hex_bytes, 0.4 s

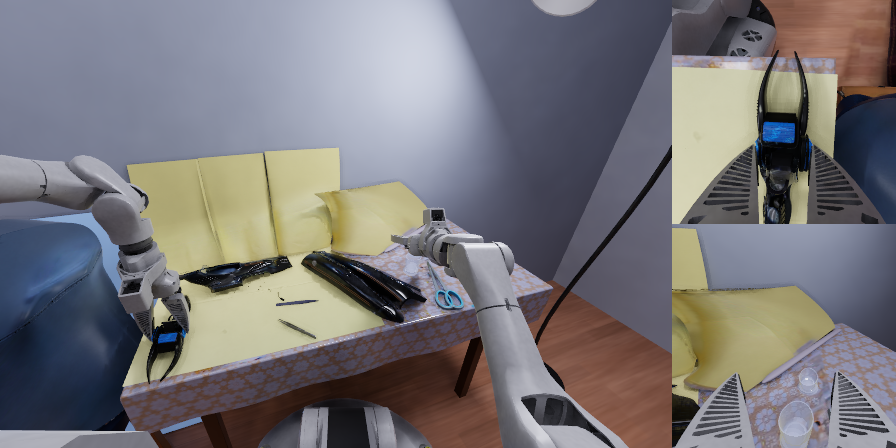R 245 445 758, -3 42 91, 100 3 2, 119. L -415 542 475, -1 100 0, -95 -1 -30, 69. Base. Camera 571, 0 46 89, 100 0 0

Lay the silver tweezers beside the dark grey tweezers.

80080080080080080002F7FE8058118137FA8122A0800800800
